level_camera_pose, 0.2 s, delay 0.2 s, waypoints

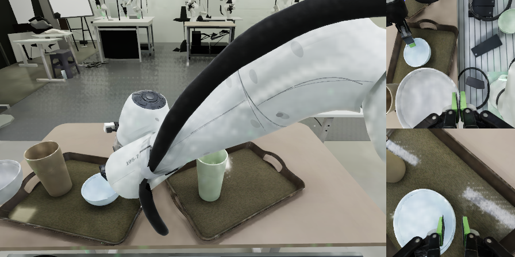R -220 489 470, -39 89 22, 80 21 56, 31. L -393 316 241, 39 90 22, 6 21 -98, 6. Camera 545, 0 54 84, 100 0 0
R445622367461589522580521556031 L402579310539590522506521402006

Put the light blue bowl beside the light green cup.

R444624368461589522580521556000 L402579310538590522508521403000
